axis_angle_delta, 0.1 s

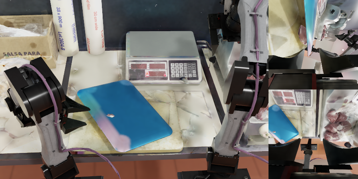R 276 -281 312, 47 -1 -88, -2 -100 0, 87. L 214 182 110, 47 -82 -32, 17 -27 95, 59. Camera -529 59 889, 74 -5 -67, -6 -100 0

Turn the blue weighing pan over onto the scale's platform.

left position: 0.0 -0.2 0.3; rotation: -0.93 -0.30 0.20 1.5; gripper: 5.8
